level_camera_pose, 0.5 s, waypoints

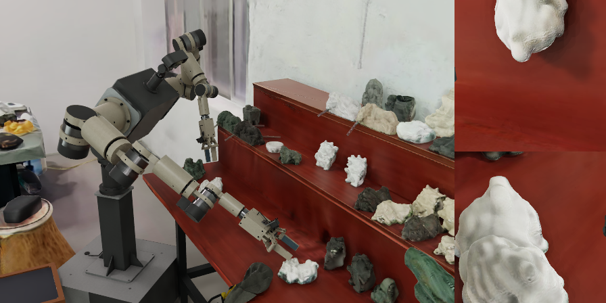R 200 775 1236, 78 47 -40, -36 -17 -91, 75. L -67 741 1907, 15 92 -36, -35 39 85, 75. Camera 861, 0 34 94, 100 0 0
R550694559578547460464483409075 L483685727515592464465539585075

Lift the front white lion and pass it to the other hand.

R548708561578549461477465409076 L483685727515592464465539585076
